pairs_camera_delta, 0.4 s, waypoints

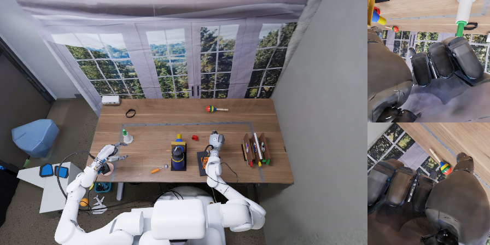R 226 111 1460, 35 0 94, -24 97 9, 50, tips -50 -139 228, -47 -202 228, -17 -149 123, 4 -150 118, 19 -160 112. L -371 185 1334, 67 14 73, -20 -91 36, 55, tips -74 128 226, -76 196 225, -35 144 125, -13 145 122, 3 153 113. Camera 1442, -2 -53 -85

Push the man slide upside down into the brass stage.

R: position x=+78 y=+17 z=-32 rotation rx=+7.3 ry=-0.8 rz=+31.2 grip=-7 thumb thumb_x=+1 thumb_y=-3 thumb_z=+0 index index_x=+1 index_y=+3 index_z=+0 | L: grip=-1 thumb thumb_x=+0 thumb_y=+0 thumb_z=+0 index index_x=+0 index_y=+0 index_z=+0
